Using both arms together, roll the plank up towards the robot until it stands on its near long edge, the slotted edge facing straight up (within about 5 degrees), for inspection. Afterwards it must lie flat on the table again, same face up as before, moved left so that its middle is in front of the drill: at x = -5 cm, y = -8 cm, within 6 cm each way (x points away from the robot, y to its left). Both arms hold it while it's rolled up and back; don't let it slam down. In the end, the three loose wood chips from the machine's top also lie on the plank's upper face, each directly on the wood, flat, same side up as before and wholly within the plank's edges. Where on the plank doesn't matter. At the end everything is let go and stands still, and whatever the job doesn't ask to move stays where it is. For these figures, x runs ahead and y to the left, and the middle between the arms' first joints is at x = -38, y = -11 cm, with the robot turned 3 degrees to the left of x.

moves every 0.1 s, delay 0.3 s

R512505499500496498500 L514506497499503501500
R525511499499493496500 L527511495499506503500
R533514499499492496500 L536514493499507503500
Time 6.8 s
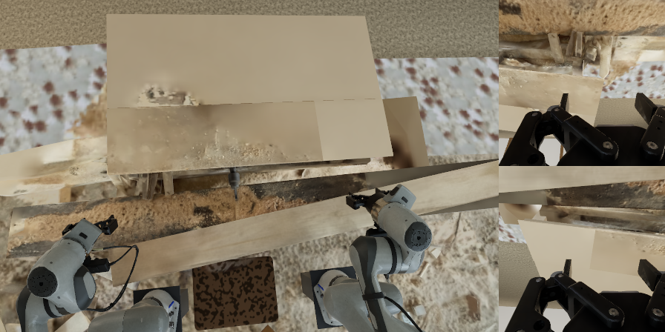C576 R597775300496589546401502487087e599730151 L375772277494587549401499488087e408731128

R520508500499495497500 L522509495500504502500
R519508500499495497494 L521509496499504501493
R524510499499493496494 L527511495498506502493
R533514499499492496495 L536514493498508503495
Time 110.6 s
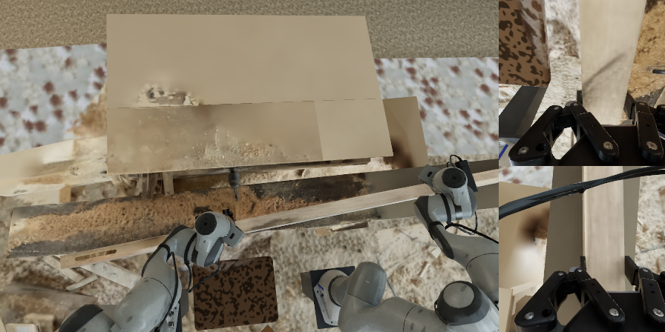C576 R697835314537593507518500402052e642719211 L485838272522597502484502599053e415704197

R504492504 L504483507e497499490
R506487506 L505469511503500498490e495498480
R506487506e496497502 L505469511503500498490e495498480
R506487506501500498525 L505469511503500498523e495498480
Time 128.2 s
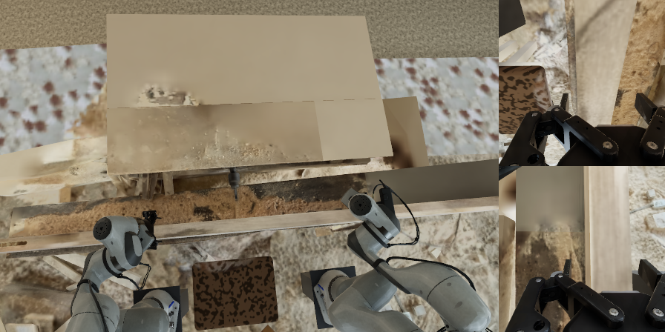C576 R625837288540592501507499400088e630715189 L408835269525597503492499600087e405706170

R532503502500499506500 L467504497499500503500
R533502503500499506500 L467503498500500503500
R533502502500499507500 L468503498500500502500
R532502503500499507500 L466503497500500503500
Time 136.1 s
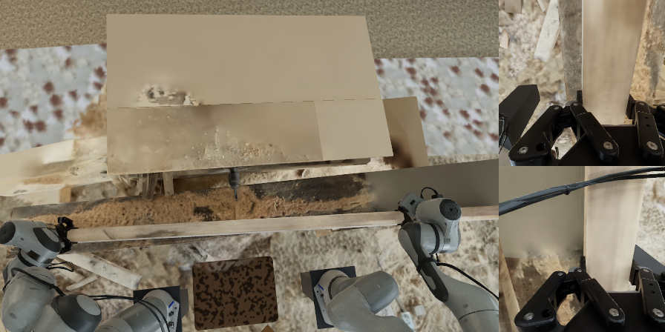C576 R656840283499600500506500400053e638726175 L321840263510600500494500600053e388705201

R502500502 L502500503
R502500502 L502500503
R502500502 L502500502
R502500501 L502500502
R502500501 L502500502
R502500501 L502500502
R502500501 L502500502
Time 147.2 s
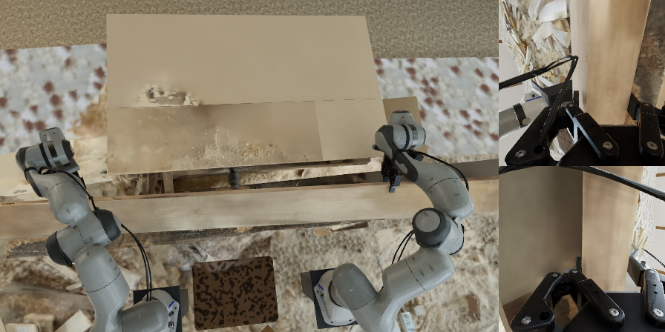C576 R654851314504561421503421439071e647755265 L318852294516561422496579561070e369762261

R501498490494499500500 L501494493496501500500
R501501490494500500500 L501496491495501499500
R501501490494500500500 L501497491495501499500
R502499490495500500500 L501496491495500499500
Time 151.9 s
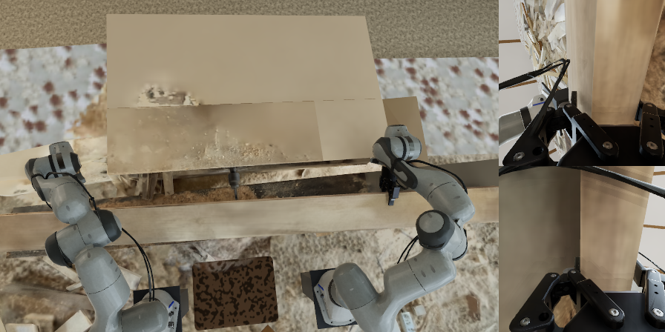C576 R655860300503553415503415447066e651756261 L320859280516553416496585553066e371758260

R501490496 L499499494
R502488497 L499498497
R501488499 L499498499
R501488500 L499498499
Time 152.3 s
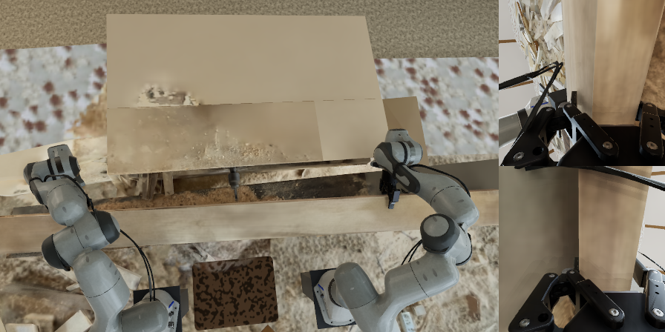C576 R656861297503555416503416445068e653755259 L320859277516555418496583555066e371754259

R501488500 L499498499
R501488500 L499498499
R501490500
R501495499
R501497499
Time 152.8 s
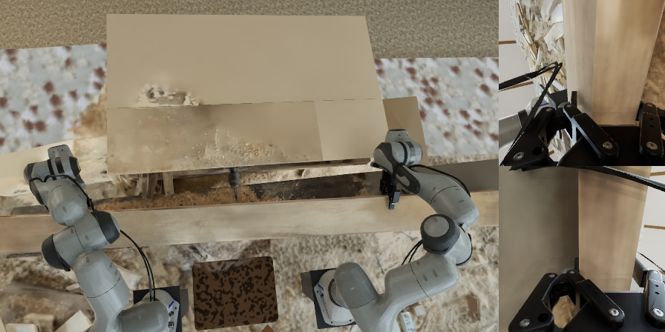C576 R656860297505554416503416446068e652754259 L320858277515554417497584554066e372753259

R501497499
R501498500
R501498500
hold
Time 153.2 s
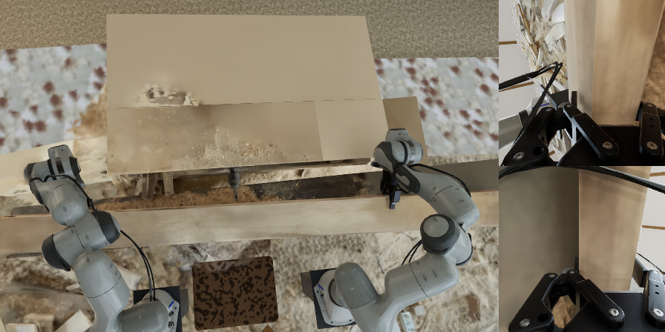C576 R656859297504553416503415447067e652754259 L320858277515554417497584554066e372753259

hold
hold
hold
hold
R501500501 L499499501
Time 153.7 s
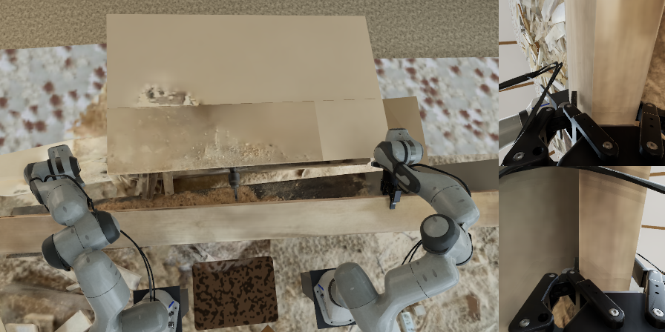C576 R656858297504553415503415447067e652754259 L320858277515554417497584554066e372753259

R501499501 L499498501
R501499501501500500507 L500499501500500500507
R500500501501500500507 L500500501500500500507
R500500500500500500505 L500500500500500500506
R500500500
R499500501
R499503499
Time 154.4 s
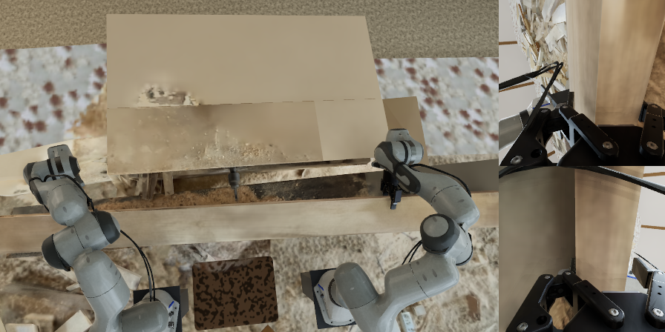C576 R656859296504553415503415447075e652754259 L319857277515554417497584554073e372753259

R500501495
R500500495
R499500496
hold
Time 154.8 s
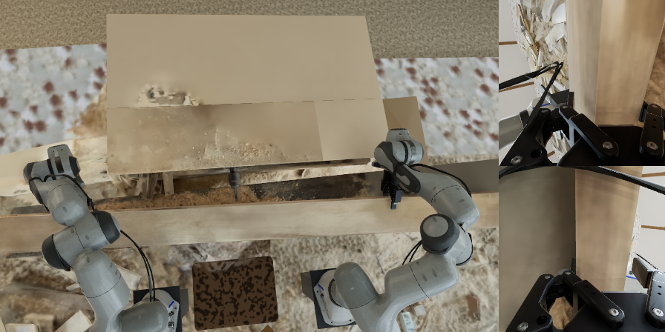C576 R656858296504553415503415447075e652753259 L319857277515554417497584554074e372753259

L500500498
hold
hold
hold
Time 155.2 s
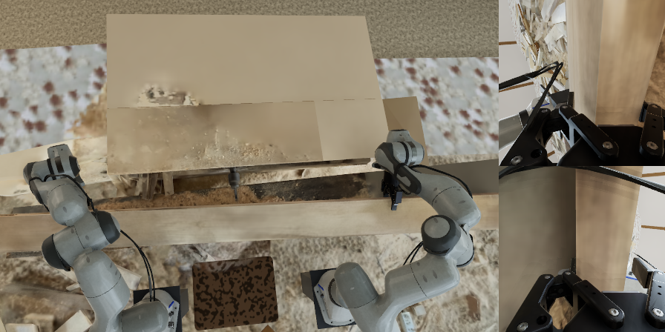C576 R657858295505553415503415447075e652753258 L319858277515554417497584554074e372754259

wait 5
R499501500 L500501500
R499502501
R499503501 L500504501
R499504501 L500506502
R499504501500500500505 L500507502500500500505
R499504501500500500505 L500506503500500500505
R499504501500500500505 L500506503500500500505
R500500500 L500500500
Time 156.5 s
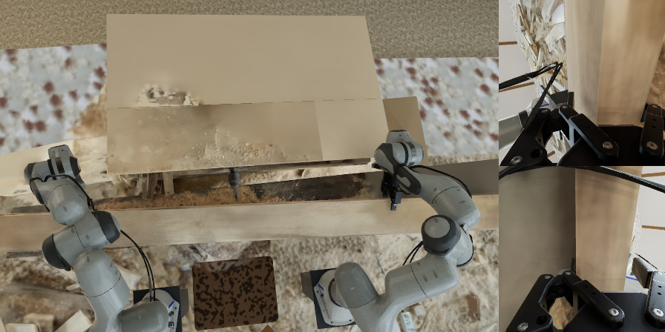C576 R657860295504553416503415447075e653754258 L319859277514554417497584554075e371754259

R500500500 L500500500
R500500500
R500496499
R501497500
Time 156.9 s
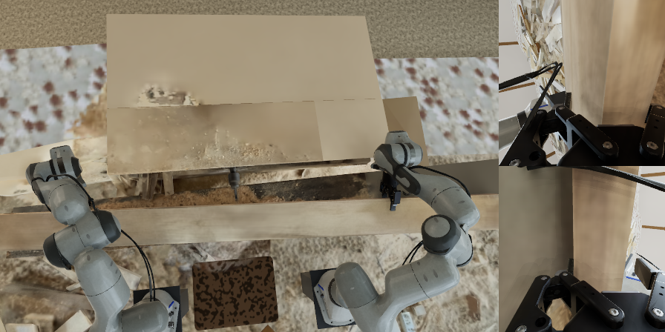C576 R656861295505553416503415447080e653755258 L319860277515554417497584554080e371755260

R501498500
R501500500
R501501500
R501502500
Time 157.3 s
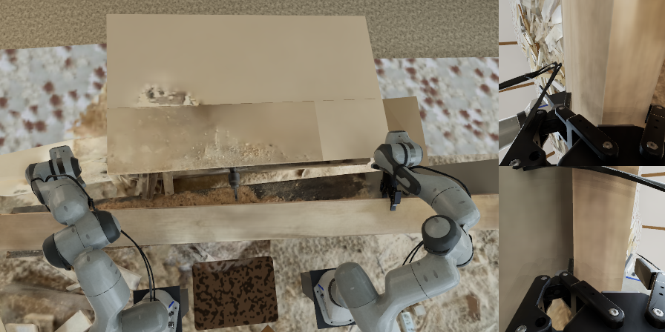C576 R656861295505553416503416447080e653755258 L319860277514554417497584554080e371755260

R501502501
R501502501
R501502502
R501503502
R501503502
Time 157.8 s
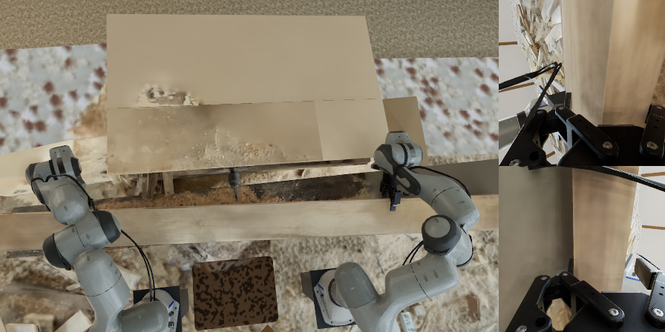C576 R656861295504553416503415447080e653755258 L319860277514554417497584554080e371755260

R501502501
hold
hold
hold
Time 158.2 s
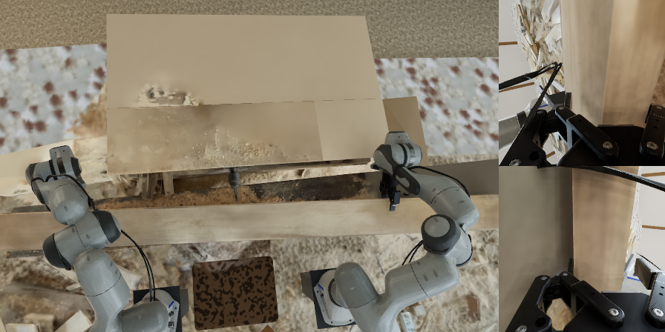C576 R656862295504553416503415447080e653756258 L319860277514554417497584554080e371755260

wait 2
R501499501 L500501501
R501499501 L500501502
R501498502 L500502504
R501498503 L500502505
R501498504501500500505 L500503506501500500505
R500500500500500500505 L500500500500500500505
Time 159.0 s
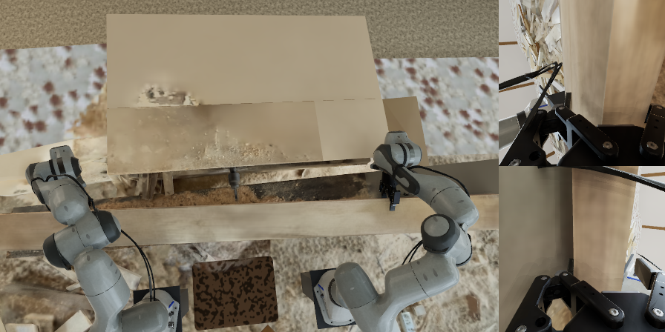C576 R656862295504553415503415447080e653756259 L319861277514554417497584554080e371756260

R500500500 L500500500
R501499495
R501499495
R501500496
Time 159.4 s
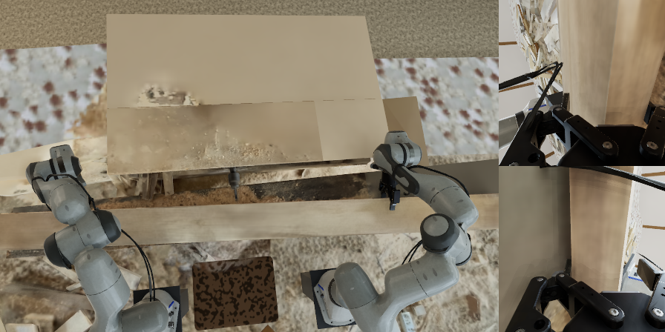C576 R656863296504553416503415447085e653756259 L319861278514554417497584554085e371757260

R500501499
R500501500
R501501495
R501501495
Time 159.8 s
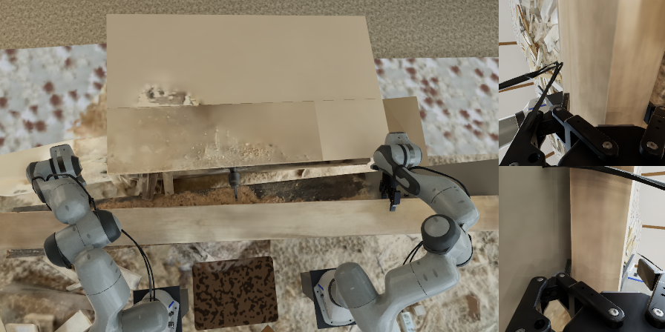C576 R656863294504553416503415447085e653755258 L319861278514554417497584554085e371757260

R501501495
R500501497
hold
hold
hold
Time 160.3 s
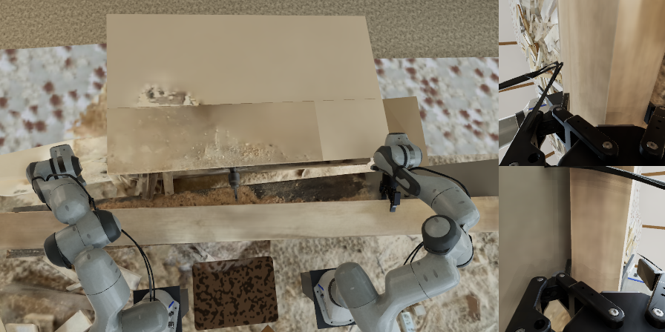C576 R657863294504553416503415447085e654755258 L319861278514554417497584554085e371757260

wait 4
R500500501
R500499503501500500500
R500499506503500500500 L500500502501500500500
R499499509504500500500 L499501504
R500500500500500500500 L500500500500500500500
R500500500
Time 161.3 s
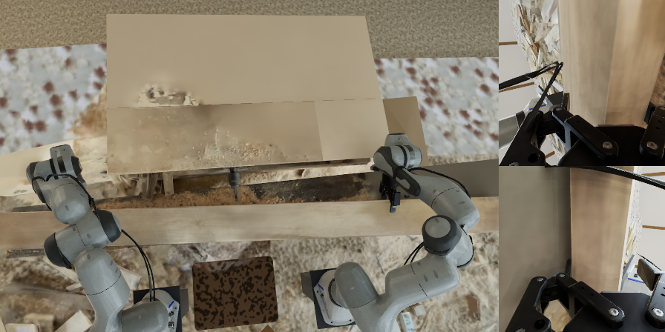C576 R657863293504554416503416446085e654755257 L319861278514554417497584554085e371757260

R501503497
R500503498
R500502500
R500502500
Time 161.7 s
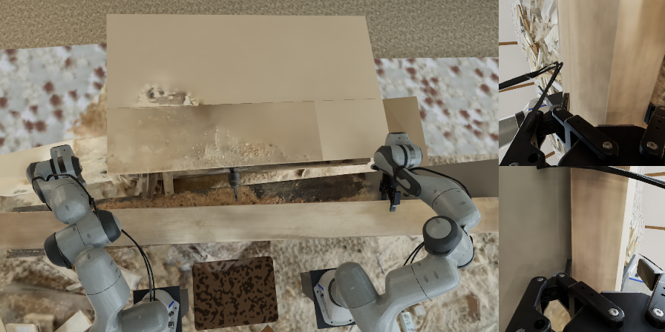C576 R656863294504554416503416446085e654754257 L319862278514553417497584554085e371757260

R500503500
R500503500
R500503500
R500503500
R500503500
R500503500
R500503500
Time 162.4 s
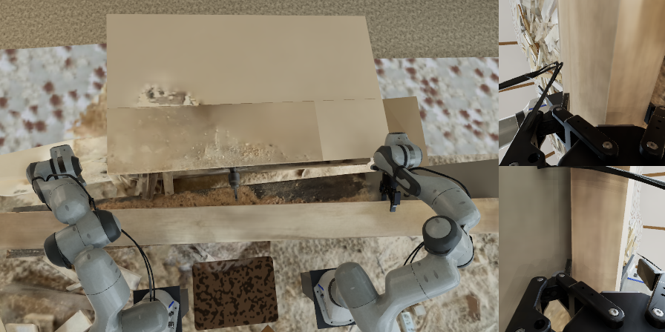C576 R656863294504554416503416447085e654755257 L319862278514554417497584554085e371757260

R500503501
R500502501
R500502502
R500502502
R500502504502500500500
R500501504
R499500505503500500500 L500500501501500500500
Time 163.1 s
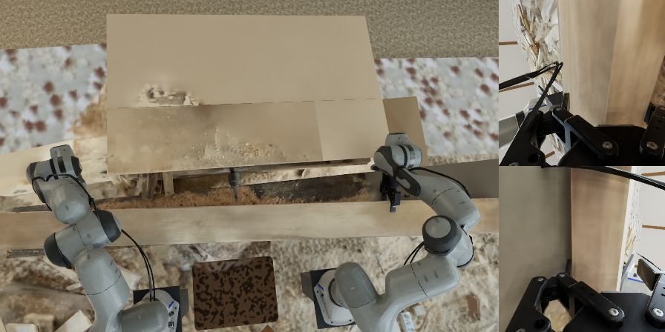C576 R656863294504554416503416446085e654755257 L319862278514554417497584554085e371757260

R499500506504500500500 L500500502
R499500506505500500500 L500501505503500500500
R500500504504500500500 L499502507504500500500
R500501504504500500500 L500503507505500500500
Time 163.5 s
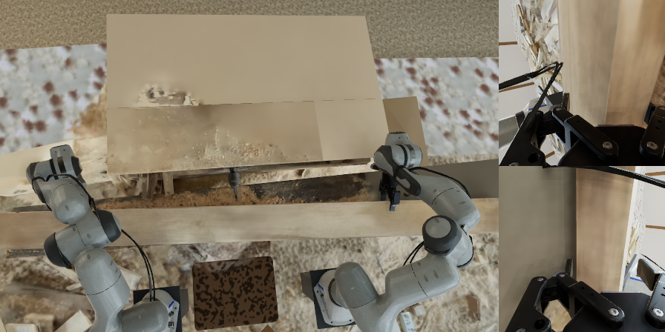C576 R656863296504557418503418443085e654755257 L319862278514554417497584554085e371757260

R500500500500500500500 L500500500500500500500
R500500500500500500500 L500500500
L501498494
R500501502 L501499494
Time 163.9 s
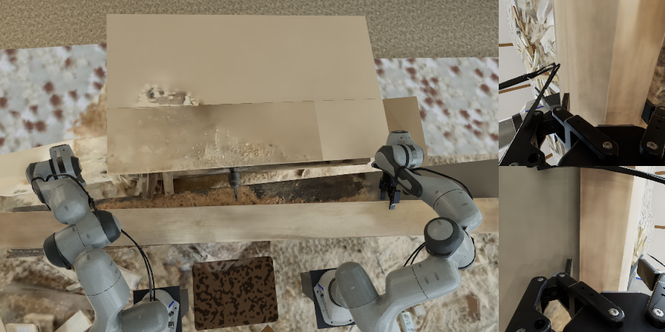C576 R656863297503560420503420440085e654754256 L318862280513557419497582557085e371756260

L501499494e501495498
L501499496
L501501498
L501501498
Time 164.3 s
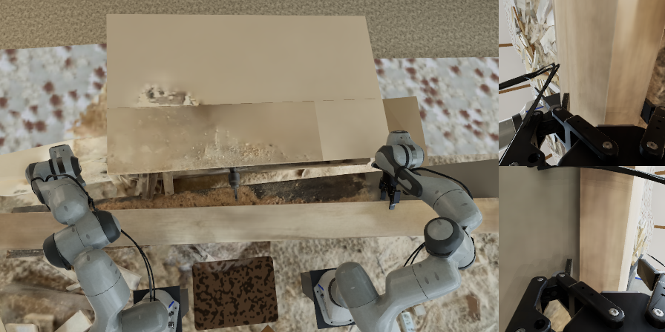C576 R656864297503560420503420440085e654754256 L318862279513556418497583556085e371755260

L501501498
L501501498
R500499500 L501501498501500500500
R500498500 L501502499
R500498501501500500500 L500502501502500500500
R500498501502500500500 L500503503503500500500
R500499501503500500500 L500504506505500500500
